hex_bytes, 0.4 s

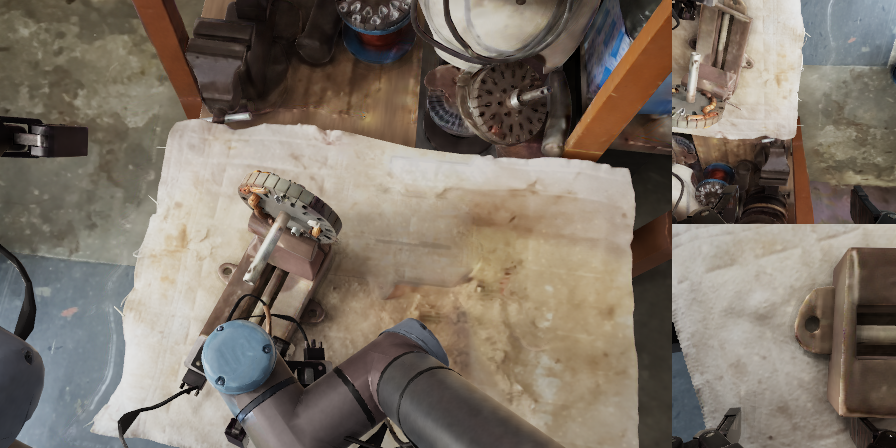R -102 994 139, 0 100 -1, 43 0 90, 87. L -298 572 335, 7 86 50, -99 2 11, 88. Camera 1010, 0 92 39, 100 0 0

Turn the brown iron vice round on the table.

92B7C87FA8067F091900F800800800800800800000
